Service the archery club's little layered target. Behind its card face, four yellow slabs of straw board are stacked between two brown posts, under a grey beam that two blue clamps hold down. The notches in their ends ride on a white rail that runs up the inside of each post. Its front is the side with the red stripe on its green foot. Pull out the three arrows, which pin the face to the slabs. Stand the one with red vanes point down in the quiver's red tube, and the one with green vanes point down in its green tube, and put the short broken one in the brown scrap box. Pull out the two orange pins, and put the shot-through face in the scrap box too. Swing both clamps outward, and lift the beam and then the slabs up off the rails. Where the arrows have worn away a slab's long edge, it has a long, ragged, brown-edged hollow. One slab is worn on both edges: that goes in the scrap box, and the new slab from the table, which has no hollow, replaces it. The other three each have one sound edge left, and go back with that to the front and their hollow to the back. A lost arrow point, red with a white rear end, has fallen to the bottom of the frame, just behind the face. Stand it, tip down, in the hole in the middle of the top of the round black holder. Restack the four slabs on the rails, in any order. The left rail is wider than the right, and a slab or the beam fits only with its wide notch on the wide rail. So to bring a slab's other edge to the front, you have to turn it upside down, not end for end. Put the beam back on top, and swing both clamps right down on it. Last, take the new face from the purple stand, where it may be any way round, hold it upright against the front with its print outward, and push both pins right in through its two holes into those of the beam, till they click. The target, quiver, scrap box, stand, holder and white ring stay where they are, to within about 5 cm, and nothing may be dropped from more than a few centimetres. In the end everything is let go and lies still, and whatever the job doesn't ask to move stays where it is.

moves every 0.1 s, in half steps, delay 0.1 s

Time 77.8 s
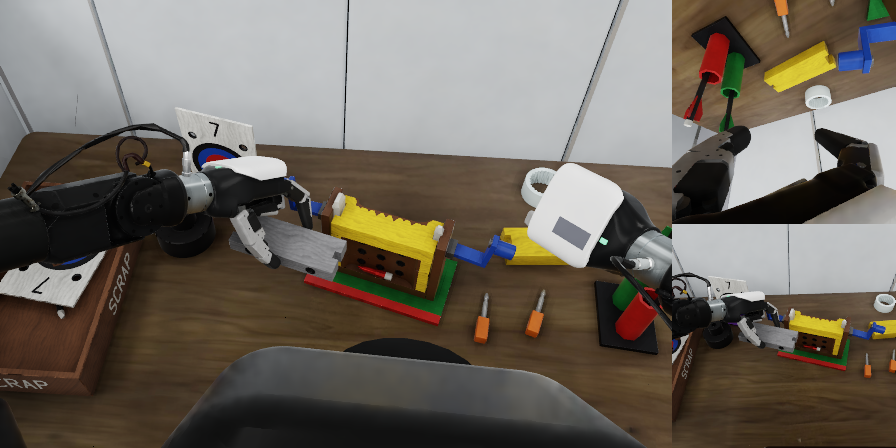C552 R572639358535580548417502556055e631604285 L483663377550580465560498580059e408602324

L455530489e470522476
L455532489498494498490e470524474
L451536487500492498490
L441542486500492498490
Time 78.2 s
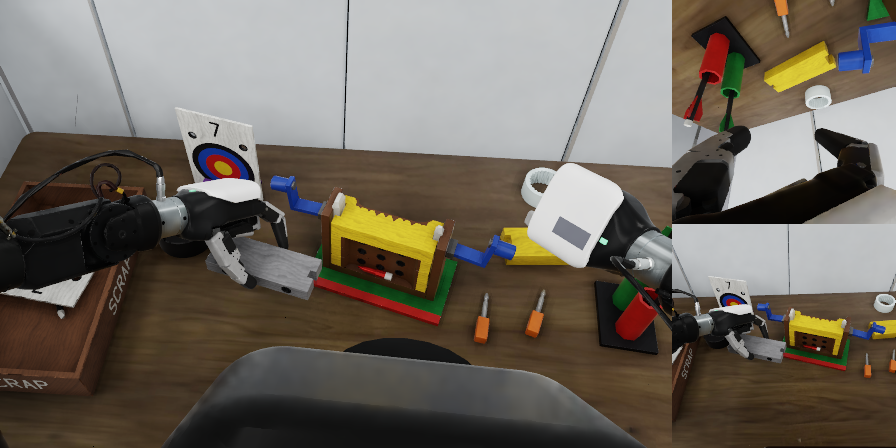C552 R572639358535580548417502556055e631604285 L475670374551579466557499582059e402606319

L455532489498494500490
L459536486498492500490
L459540486502492498490
L453544485500492498490
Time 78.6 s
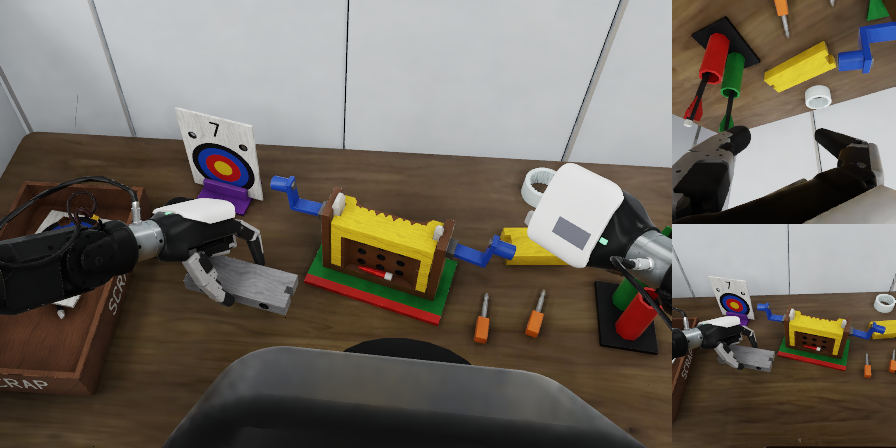C552 R572639358535580548417502556055e631604285 L466678371552579468554499584059e398610315

L465536486498494500490
L478534495e491530485
L490530501502496498490e495534488
L494528500
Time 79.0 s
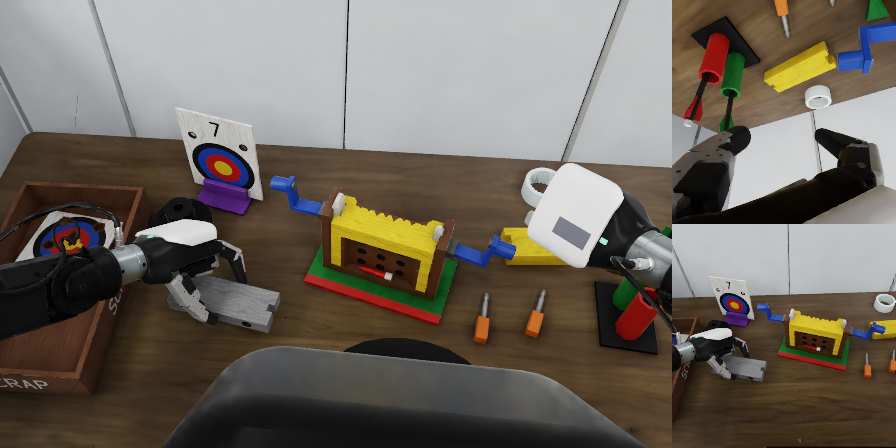C552 R572639358535580548417502556055e631604285 L460685369552580470551499586059e395614312

L496528496
L500518498
L502512502
L500512504
